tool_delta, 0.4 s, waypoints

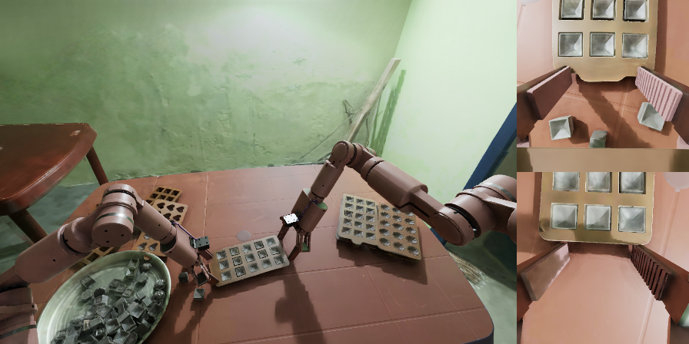R 77 606 461, -38 92 -14, -35 0 94, 69. L -127 601 388, 39 91 14, 33 0 -94, 71. Base. Camera 618, 0 58 81, 100 0 0

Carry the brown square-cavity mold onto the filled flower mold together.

R502500504500499501501 L501500501500503500498 B500500501
